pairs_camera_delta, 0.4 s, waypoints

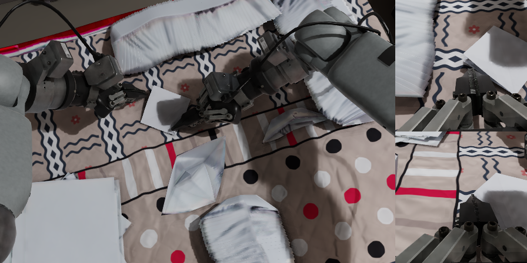R -38 -6 1076, -81 47 34, -34 -86 37, 0. L -100 -66 1100, 64 1 77, 42 83 -36, 0. Camera 998, 0 -39 -92

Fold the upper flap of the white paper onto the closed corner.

R: rotation rx=-0.3 ry=+0.3 rz=+0.5 | L: position x=+20 y=-7 z=-3 rotation rx=+0.4 ry=-0.1 rz=-0.4
